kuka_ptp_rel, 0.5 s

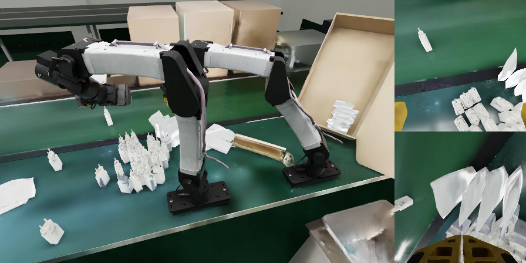R joints 60 131 134 -66 12 113, 301 242 189, 39 27 -88, -73 -49 -48, 0. L joints 60 90 88 -69 45 63, 265 442 263, 72 -14 -68, -18 -98 1, 94. Camera -361 305 613, 74 -19 -65, -24 -97 0

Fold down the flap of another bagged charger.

R: PTP_REL {A1 0.46, A2 2.03, A3 3.28, A4 -1.34, A5 0.15, A6 0.42}
